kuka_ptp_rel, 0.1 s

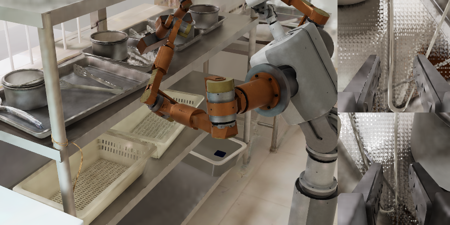R joints 58 58 -20 -80 64 88 98, 902 -348 77, 63 -39 -67, -54 -84 -1, 17. L joints -22 102 -47 -69 -21 88 -52, 833 -104 75, 62 -42 -67, -39 -90 21, 21. Base. Camera -275 1498 771, 47 -75 -46, -85 -53 0

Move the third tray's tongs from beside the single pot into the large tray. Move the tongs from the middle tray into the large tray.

R: PTP_REL {A1 -0.35, A2 0.09, A3 0.21, A4 0.68, A5 0.55, A6 0.02, A7 0.08}
R: GRIP(15.6)
L: PTP_REL {A1 -0.34, A2 -0.24, A3 0.02, A4 0.87, A5 -0.94, A6 -0.50, A7 -0.07}
L: GRIP(19.7)
